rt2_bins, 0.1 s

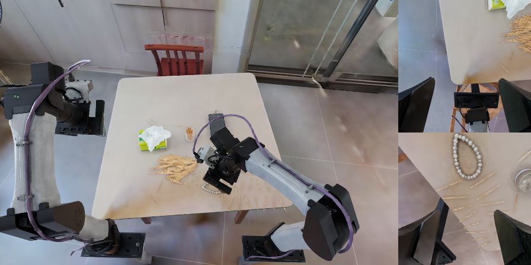R 204 -113 114, 9 26 -96, 91 -41 -2, 76. L 274 329 311, 47 0 -88, 0 -100 0, 87. Camera -101 -18 869, 57 1 -82, 2 -100 1

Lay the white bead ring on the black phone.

0 131 128 120 128 128 128 35 128 128 128 128 128 128 0
